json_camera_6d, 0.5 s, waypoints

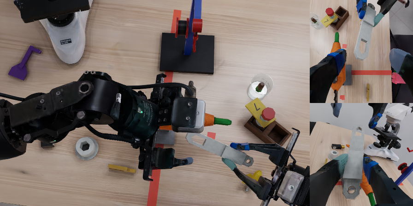R 131 88 695, -91 -40 9, 40 -92 -6, 22. L 57 61 663, 69 33 64, -12 93 -34, 61. Camera 910, 0 -32 -95
{"right": {"position": [0.131, 0.088, 0.695], "rotation": [-0.106, 0.021, -0.994, 0.398, -0.915, -0.062], "gripper": 0.022}, "left": {"position": [0.057, 0.061, 0.663], "rotation": [0.711, -0.160, -0.684, -0.121, 0.931, -0.343], "gripper": 0.061}}

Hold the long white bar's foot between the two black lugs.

{"right": {"position": [0.130, 0.088, 0.694], "rotation": [-0.105, 0.021, -0.994, 0.397, -0.916, -0.062], "gripper": 0.000}, "left": {"position": [0.055, 0.066, 0.674], "rotation": [0.340, -0.807, -0.484, 0.174, 0.559, -0.811], "gripper": 0.047}}
